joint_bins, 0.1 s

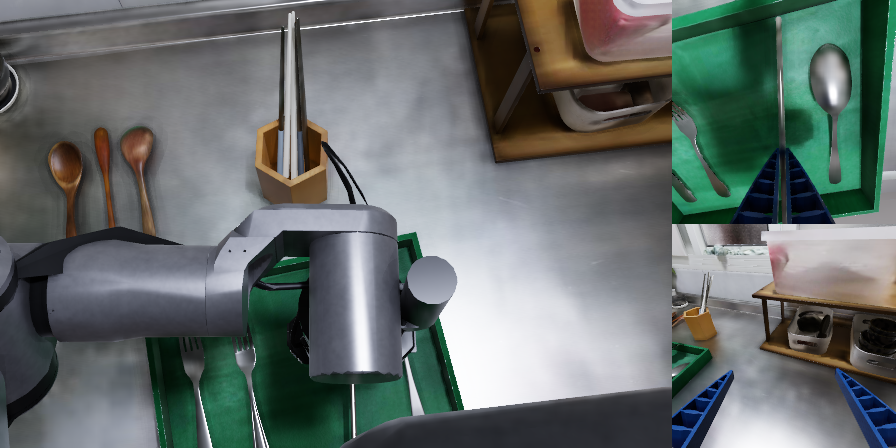R joints 22 -11 -61 -110 73 -81 15, 246 -409 204, 90 37 -25, 38 -93 -1, 101. L joints -71 29 -75 -109 66 87 0, 244 -2 66, 0 0 -100, -9 -100 0, 5. Camera 140 28 841, 31 -4 -95, -12 -99 0

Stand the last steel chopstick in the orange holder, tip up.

128 128 128 128 128 128 128 255 128 128 128 128 128 128 128 0
